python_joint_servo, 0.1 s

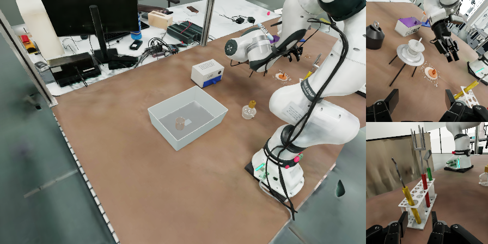R joints 17 35 6 -110 54 89 -140, 334 -145 158, -77 59 -27, 63 76 -13, 42. L joints -77 9 51 -140 -98 121 104, 418 140 207, 0 -89 -45, -81 -27 52, 78. Camera -57 1133 788, 48 -45 -76, -62 -78 7
right.servo_j([0.291, 0.611, 0.098, -1.918, 0.939, 1.555, -2.446])
right.gripper.move(0.042)
left.servo_j([-1.336, 0.165, 0.883, -2.443, -1.711, 2.116, 1.823])
left.gripper.move(0.078)

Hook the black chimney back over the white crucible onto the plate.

right.servo_j([0.246, 0.671, 0.141, -1.998, 1.009, 1.508, -2.615])
